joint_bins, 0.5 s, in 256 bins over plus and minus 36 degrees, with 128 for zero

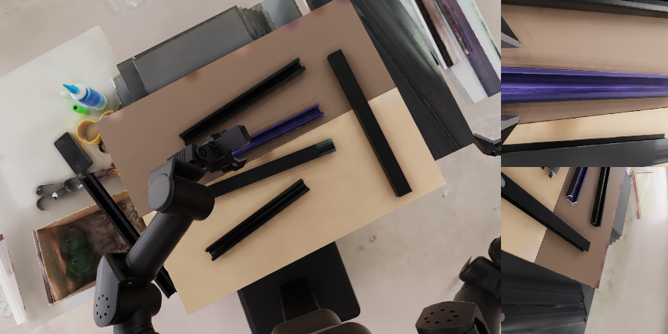R joints 6 -39 -52 -117 11 57 96, 360 -534 217, 71 41 -58, 50 -87 0, 107. L joints -56 25 -62 -93 8 58 -59, 499 4 40, 5 -50 -86, -100 -10 0, 67. Camera 396 -24 919, 5 1 -100, -35 -94 -3

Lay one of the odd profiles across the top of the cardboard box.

128 128 128 128 128 128 128 255 128 128 128 128 128 128 128 31
